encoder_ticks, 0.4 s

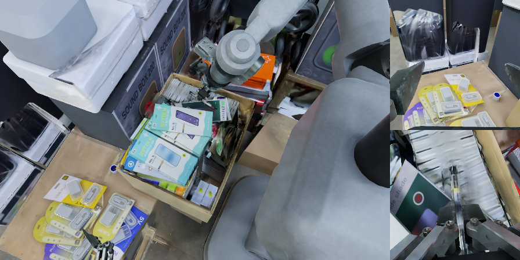R joints -125 -31 85 134 159 0 71, 369 -201 258, 33 -6 -94, -18 -98 0, 9. L joints 96 -61 -70 -135 -40 32 24, 420 334 368, 93 -25 -26, -26 -97 0, 88. Camera 173 213 955, 20 -39 -90, -89 -46 0
629,1699,3019,3574,3858,2044,2859,9,3142,1351,1249,517,1597,2416,2317,88

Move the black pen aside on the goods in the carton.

637,1727,3011,3538,3798,1882,2795,0,3142,1351,1249,517,1597,2416,2317,88
